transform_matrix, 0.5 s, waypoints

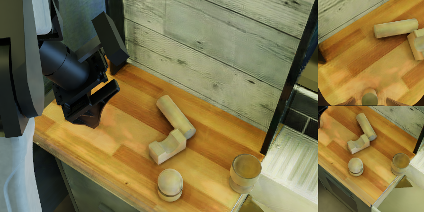R 325 230 33, 41 -30 -86, -58 -81 1, 55. Camera 16 -131 633, 51 34 -79, 56 -83 0
matrix: 0.704 -0.582 0.406 0.325 -0.499 -0.813 -0.300 0.230 0.505 0.008 -0.863 0.033; gripper: 0.055

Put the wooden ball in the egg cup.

matrix: 0.709 -0.580 0.400 0.325 -0.498 -0.814 -0.299 0.227 0.499 0.013 -0.866 0.077
